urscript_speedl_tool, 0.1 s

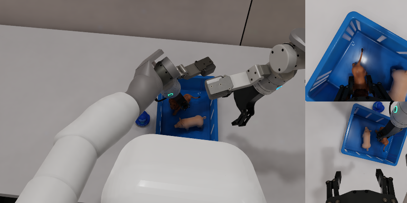R 198 918 576, -34 93 11, -26 -21 94, 71. L 89 1091 711, 27 92 29, 53 11 -84, 27. Camera 1132, 0 84 55, 100 0 0

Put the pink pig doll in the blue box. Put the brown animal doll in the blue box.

speedl(in_tool([0.003, 0.002, 0.000, -0.01, 0.02, 0.00]), a=5) # right
rq_move(0) # right
speedl(in_tool([-0.004, 0.007, 0.003, -0.08, 0.03, 0.02]), a=5) # left
rq_move(66) # left
